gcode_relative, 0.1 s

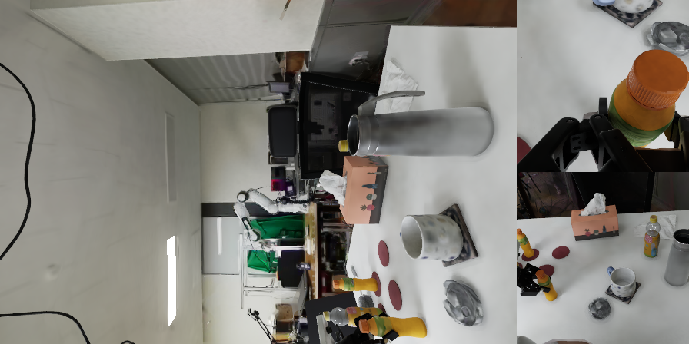R 433 134 91, 22 -74 -64, -96 -29 0, 47. Camera 102 -614 386, 81 58 7, 5 6 -100

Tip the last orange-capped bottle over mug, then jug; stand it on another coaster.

G91 G1 X0.2 Y-1.0 Z7.6 A0.4 B0.4 C-0.1 S7.2
